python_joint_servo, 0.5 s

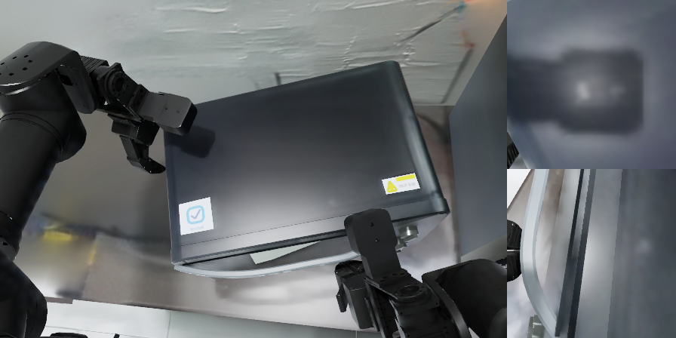R joints 125 -173 -76 -111 -112 0 -77, 230 174 188, 34 32 -89, 40 -90 -17, 0. L joints 106 113 86 -59 1 -26 -66, 440 495 201, -2 -12 -99, -96 30 -2, 90. Camera 153 196 883, 33 19 -92, 8 -98 -18
right.servo_j([2.177, -3.012, -1.329, -1.941, -1.948, -0.003, -1.337])
right.gripper.move(0.000)
left.servo_j([1.842, 1.981, 1.494, -1.034, 0.009, -0.454, -1.144])
left.gripper.move(0.090)

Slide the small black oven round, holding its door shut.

right.servo_j([2.137, -2.993, -1.342, -1.945, -1.901, -0.010, -1.347])
left.servo_j([1.873, 1.935, 1.481, -1.070, 0.036, -0.439, -1.160])
left.gripper.move(0.082)
